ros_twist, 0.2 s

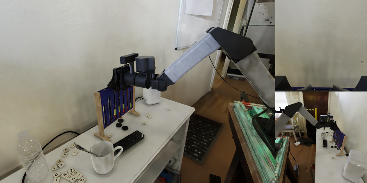R 650 13 253, 98 -22 -5, -22 -98 2, 45. Camera 318 567 504, 32 -85 -41, -94 -35 0

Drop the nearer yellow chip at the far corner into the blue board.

twist: {linear: {x: -0.034, y: 0.005, z: 0.045}, angular: {x: -0.01, y: 0.04, z: 0.00}}
gripper: {position: 0.045}
